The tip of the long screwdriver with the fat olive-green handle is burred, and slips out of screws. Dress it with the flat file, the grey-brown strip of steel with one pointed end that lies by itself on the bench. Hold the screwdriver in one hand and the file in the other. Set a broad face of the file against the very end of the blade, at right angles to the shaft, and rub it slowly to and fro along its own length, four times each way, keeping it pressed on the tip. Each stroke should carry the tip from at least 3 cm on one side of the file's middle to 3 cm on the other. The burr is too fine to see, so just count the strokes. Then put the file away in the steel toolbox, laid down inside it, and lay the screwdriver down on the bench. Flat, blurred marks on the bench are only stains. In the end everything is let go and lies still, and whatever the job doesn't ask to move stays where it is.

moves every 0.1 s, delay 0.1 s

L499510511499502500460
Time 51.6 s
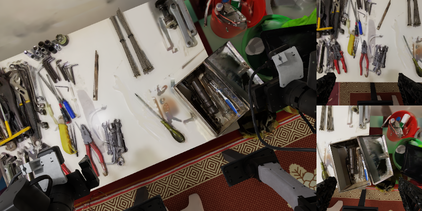C586 R568646276480588542591500542094 L444649222484589543593499537094

L498520522499504500460
L498529532498506500467
L496532537499506500487
L495529540500506501494
L494527539501506502500
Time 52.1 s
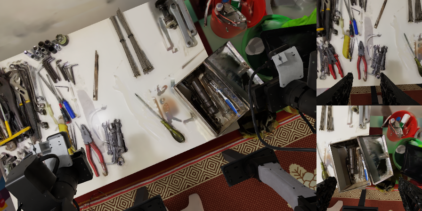C586 R568646276480588542591500542094 L444659230488591539595499532043

L495526540501506502500
L495528540501506501500
L495528540501507501500
L496529539501507501500
L497530539500508501500
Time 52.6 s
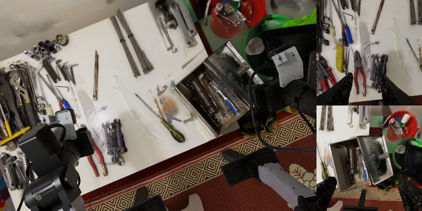C586 R568646276480588542591500542094 L442669242491592538596499526043

L499529539500509501500
L499530540500509501500
L498528540501509502500
L498524541502509502500
L497521543503509502500
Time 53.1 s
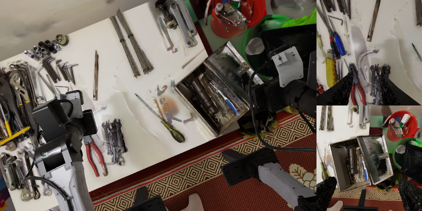C586 R568646276480588542591500542094 L441686255495594534598498518043

L496519545503509502500
L497519545503509502500
L498521544503510501500
L499523543502510501500
L500521541502509500500
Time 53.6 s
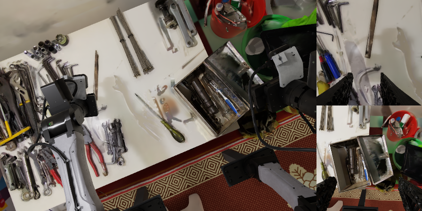C586 R568646276480588542591500542094 L439698269497595532599499510043

L502513532503508500500
L504510527503507500500
L504508525503507499500
L504508526502507499500
L505510524502507499500
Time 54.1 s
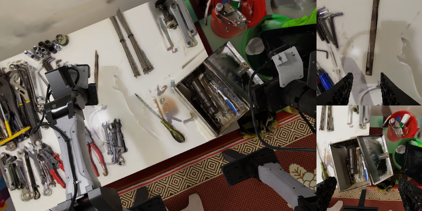C586 R568646276480588542591500542094 L438705278498595532600500505043

L506509519501506498500
L507507516501506498500
L507505515501505498500
L508505514501505498500
L508506513501505498500
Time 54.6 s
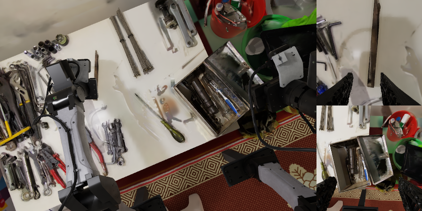C586 R568646276480588542591500542094 L437708283498595532600501503043

L509507512500506498500
L508505510500505498500
L508503509501505497500
L509501506500504497500
L509501506500504497500
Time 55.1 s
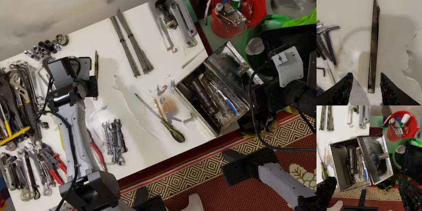C586 R568646276480588542591500542094 L437710285498595532600501501043

L509501505500504497500
L509503504500504497500
L509504502499503497500
L507503500499502497500
L505501499
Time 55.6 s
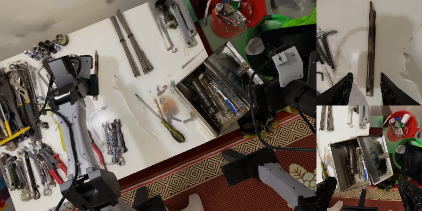C586 R568646276480588542591500542094 L438710286500594533600500499043

L502500498
hold
hold
hold
hold
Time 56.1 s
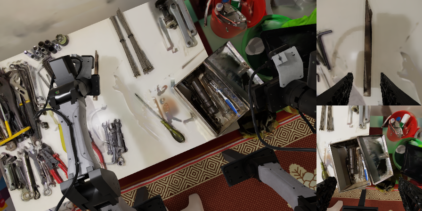C586 R568646276480588542591500542094 L439710286502595532600498498043

L499502499498500501500
L499504498496500501500
L498507497494500501500
L499510495493500501500
L499512492492500502500
L499512491491500502500
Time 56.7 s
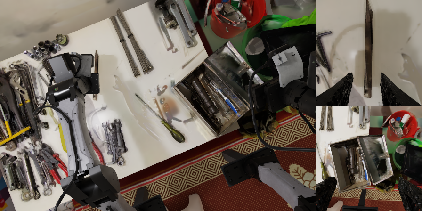C586 R568646276480588542591500542094 L439711287503595530600497497043

L498510492492500503500
L496510493493499503500
L496511492492499504500
L496510493493499504500
L496511493494499504500
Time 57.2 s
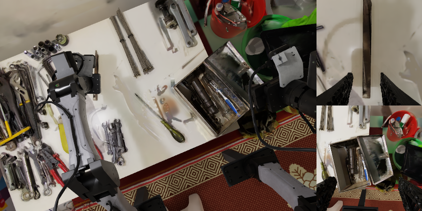C586 R568646276480588542591500542094 L440714286504597524600496497043

L497512493495499503500
L496513494496499503500
L496515494497499503500
L496515494497499503500
L496516493496499503500
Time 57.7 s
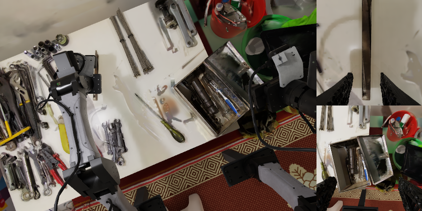C586 R568646276480588542591500542094 L440716285504598521600496497043

L495515496498499504500
L495516496498499504500
L495517496498499504500
L494515498498499504500
L494515499499499504500
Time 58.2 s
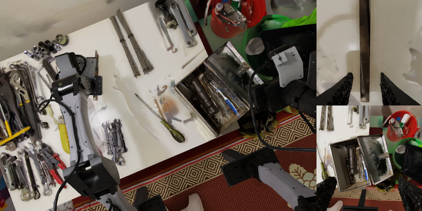C586 R568646276480588542591500542094 L440718284504598520600496497043

L494516499499499504500
L494516499499499504500
L495516498499499504500
L495517498499499504500
L495518497498499504500
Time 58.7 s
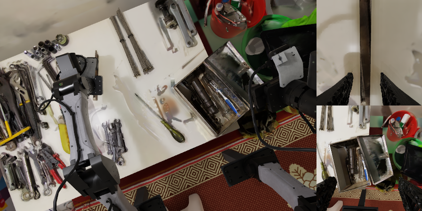C586 R568646276480588542591500542094 L440720284504598520600496497043

L494516498499499504500
L500500500500500500500
hold
L500499500
hold
L499500501500500500460
L500500500500500500460
L500501500500500500480
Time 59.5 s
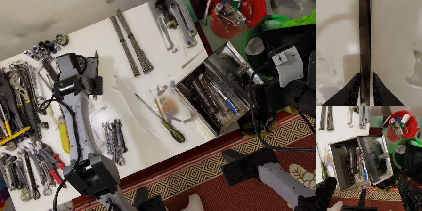C586 R568646276480588542591500542094 L440720285504598520600496497018

L500502499500500500487
L500502499500500500487
L500502499500500500487
L500502499
L500502498
L500502498
L501502498
L500501498
L500501498
L500501498
L500501498
L506480492502500500490
L512458487505500500490
L522455479505495500490
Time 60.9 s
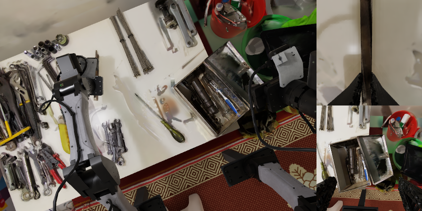C586 R568646276480588542591500542094 L440720285504598521600496497015

L528452479506491501490
L533454481507487502490
L531462486509484503490
L527471486509481505490
L523476485508479506490
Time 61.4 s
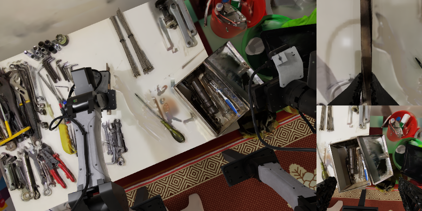C586 R568646276480588542591500542094 L456712269507598517600492505015

L511477495508483506490
L511476496509482506490
L513476494509481506490
L520478485508480506490
L514476493509484506490
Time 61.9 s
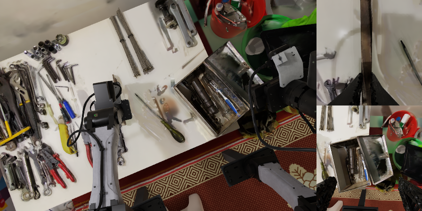C586 R568646276480588542591500542094 L465712260503599517598493520015

L514477494509483506490
L514479492509481506490
L520481485508480506490
L514480491508483505490
L513482492509482505490
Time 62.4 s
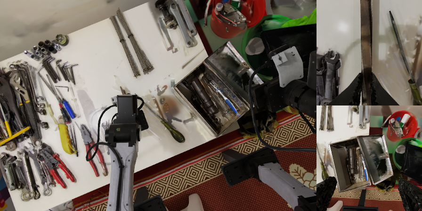C586 R568646276480588542591500542094 L477711250499599516594496534015

L513485489508480506490
L518488483507480506490
L514486490508483505490
L506491494507486504490
L500496497507489504490
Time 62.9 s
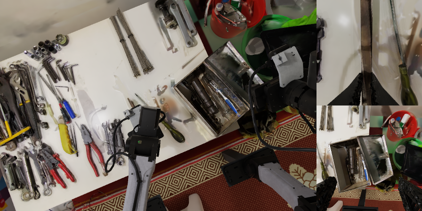C586 R568646276480588542591500542094 L489711241495599515588498548015

L500499497506492504490
L501497500507494504490
L500493506509495503490
L499491508510495503490
L498490509509495503490
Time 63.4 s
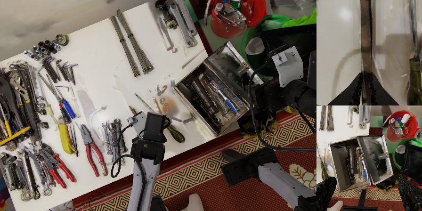C586 R568646276480588542591500542094 L491716236494599511585499552015

L499490508509496503490
L499491508508496504490
L499492507508496504490
L498490507507497503490
L496490507507497503490
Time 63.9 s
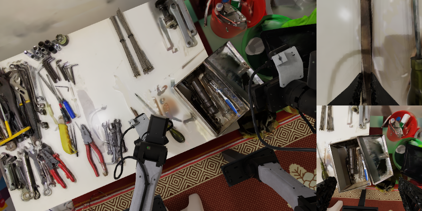C586 R568646276480588542591500542094 L493718235493599513585499553015

L496489507506497503490
L496489507506497503490
L496488507506497503490
L496488507506497503490
L495489507506498503490
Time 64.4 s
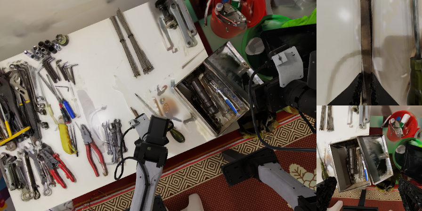C586 R568646276480588542591500542094 L493717235493599514584498554015

L496491506504498502490
L497495505503499502490
L498498503
L499499503
L500499503
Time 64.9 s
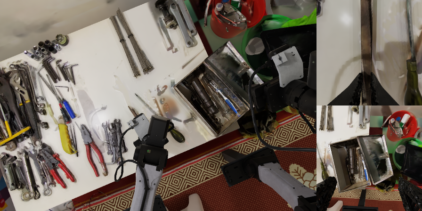C586 R568646276480588542591500542094 L492715236490598518583498555015

L501499502
L501499502
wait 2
L501502502
L501504502
L501506502
L500509501
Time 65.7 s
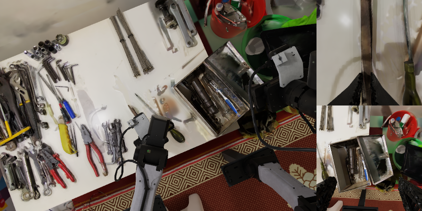C586 R568646276480588542591500542094 L492715237490598519583497555015

L500511499
L500512498
L499514496
L499514495497500500490
L499516494496500500490
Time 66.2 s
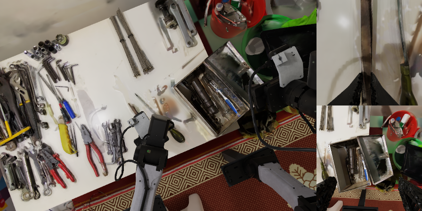C586 R568646276480588542591500542094 L492715239491597522583495555015

L499516494496500500490
L499516495496500500490
L499517495496500500490
L499518495496500500490
L499518494495500500490
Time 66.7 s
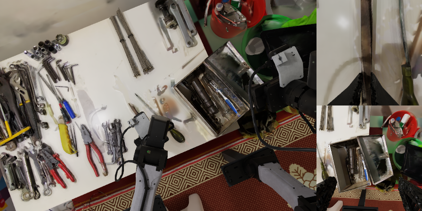C586 R568646276480588542591500542094 L492717239491597523583494555015

L499519494495500501490
L499519494495500501490
L499519494495500501490
L499518493495500501490
L499518494495500500490
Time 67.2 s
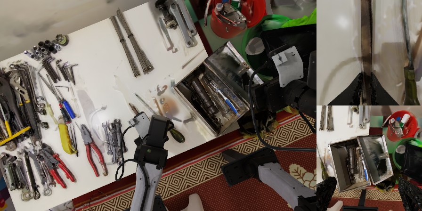C586 R568646276480588542591500542094 L492718239491597523583495555015

L498518493495500500490
L499517493495500501490
L498517493495500501490
L500500500500500500490
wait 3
L500501500500500500517
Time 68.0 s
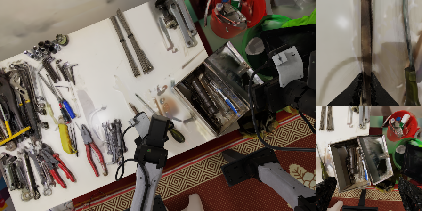C586 R568646276480588542591500542094 L492719239491597523583494555015

L500501500500500500517
L500501500500500500513
hold
hold
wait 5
L500483499499500500533
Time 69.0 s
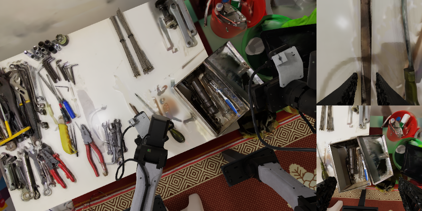C586 R568646276480588542591500542094 L492719239491597524583494555030

L501464499499500500533
L515455498498496500517
L528454496496492500500
L537472488492489500500
L533489481488486501500
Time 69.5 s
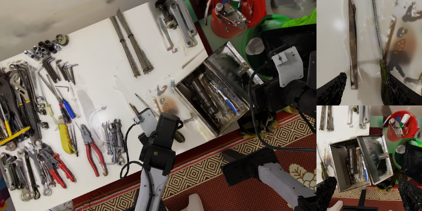C586 R568646276480588542591500542094 L500706243493596528582490556062

L525502480486485502500
L511508483487487503500
L508506485490489503500
L508503488491490503500
L511502490492492503500
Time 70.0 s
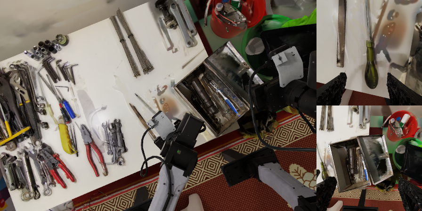C586 R568646276480588542591500542094 L511704239492597521575493566062

L510503492492493503500
L505504491492494503500
L503504491492494503500
L504504491492495503500
L505504491492495503500
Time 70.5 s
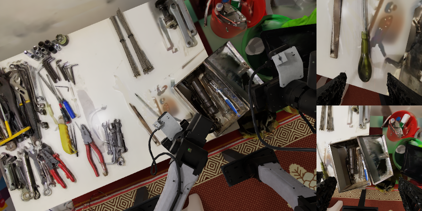C586 R568646276480588542591500542094 L516703239491598518571493570062

L506504491492496503500
L502504491492497503500
L499505491493498503500
L496505491493498503500
L496505491493499503500
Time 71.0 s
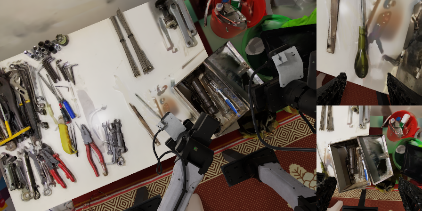C586 R568646276480588542591500542094 L519703239491598517569494572062

L496505491493499503500
L496505491493499503500
L497504492494499503500
L498503494495500502500
L499501496497500501500
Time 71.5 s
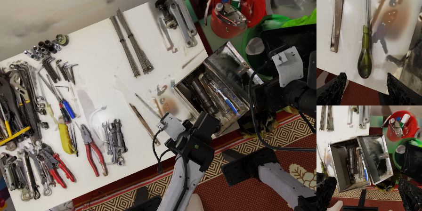C586 R568646276480588542591500542094 L518704237488598513568498573062

L500500498
hold
hold
hold
hold
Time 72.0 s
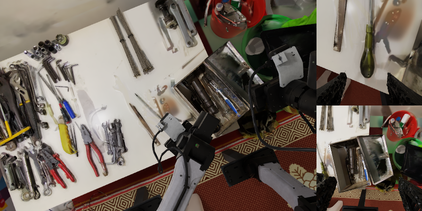C586 R568646276480588542591500542094 L517704236487599511568501573062

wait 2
L502503499
L503506498500501499500
L503507498
L503509497
L502512497501502499500
L502513497
L502515497
L503513499502502499500
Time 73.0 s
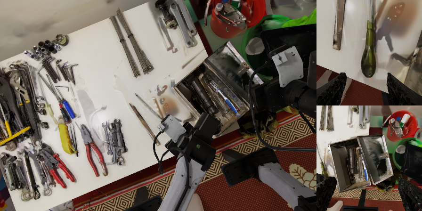C586 R568646276480588542591500542094 L518706235487599510569502573062

L503512499502502498500
L503513499502502498500
L503514499502502498500
L503512500502502498500
L503512500502502499500
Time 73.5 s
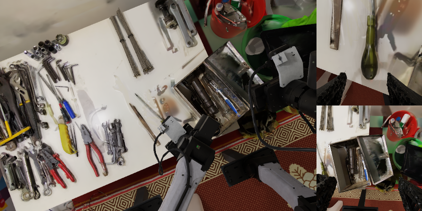C586 R568646276480588542591500542094 L518709234487599510570502572062

L502513501502502499500
L502514500
L501515500
L501516500
L501515500
